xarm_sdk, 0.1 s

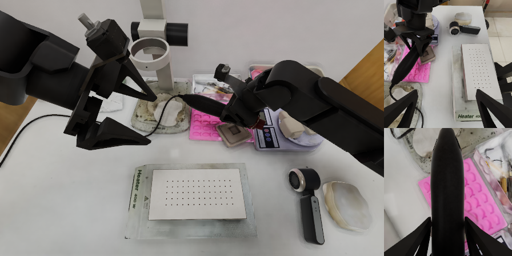R 484 -72 108, 23 42 -88, 87 -50 -1, 45. L 368 96 261, -1 -74 -67, -100 1 0, 80. Base. Camera 218 25 485, 50 0 -87, 0 -100 0
right.set_servo_cartesian([484.4, -72.2, 107.7, -179.7, -28.7, 60.0])
right.set_gripper_position(380)
left.set_servo_cartesian([367.7, 96.5, 260.9, -180.0, -47.8, -90.5])
left.set_gripper_position(676)
base.move(0.0, 0.0, 0.0)

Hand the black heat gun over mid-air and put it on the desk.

right.set_servo_cartesian([464.9, -64.9, 132.2, -179.1, -29.2, 58.0])
right.set_gripper_position(210)
left.set_servo_cartesian([373.3, 93.1, 256.9, -179.9, -46.3, -91.9])
left.set_gripper_position(680)
